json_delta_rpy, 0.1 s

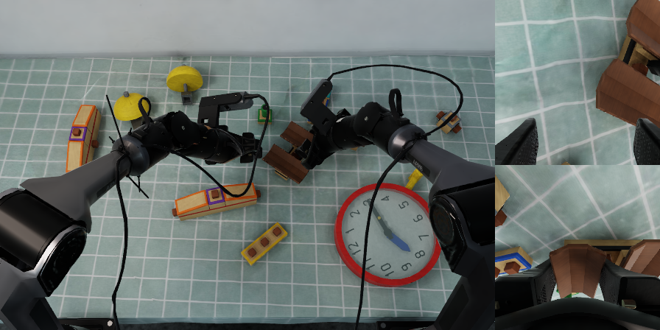R 398 -123 40, 27 40 -87, -82 58 1, 43. L 357 8 84, 25 -52 -82, -18 -85 49, 54. Camera -7 -3 852, 40 0 -92, 1 -100 0

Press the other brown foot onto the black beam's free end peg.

{"right": {"position": {"x": -3.7, "y": -0.2, "z": -8.0}, "rotation": {"roll": -0.2, "pitch": 0.9, "yaw": -0.2}, "grip": 0.00}, "left": {"grip": 0.56}}
